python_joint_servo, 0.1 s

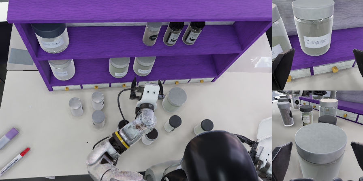R joints 46 -55 -1 12 67 -55 74, 111 -245 87, 66 73 -18, 74 -67 0, 81. L joints -33 23 -43 -17 -43 25 49, 363 15 116, 96 -19 -20, -19 -98 -2, 81. Camera 13 201 859, 38 -17 -91, -12 -98 13
right.servo_j([0.808, -0.966, -0.016, 0.207, 1.177, -0.955, 1.296])
right.gripper.move(0.081)
left.servo_j([-0.568, 0.408, -0.758, -0.292, -0.745, 0.444, 0.862])
left.gripper.move(0.081)

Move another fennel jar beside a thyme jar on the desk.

right.servo_j([0.853, -0.986, -0.023, 0.183, 1.219, -0.967, 1.299])
left.servo_j([-0.543, 0.555, -0.745, -0.412, -0.849, 0.482, 0.682])
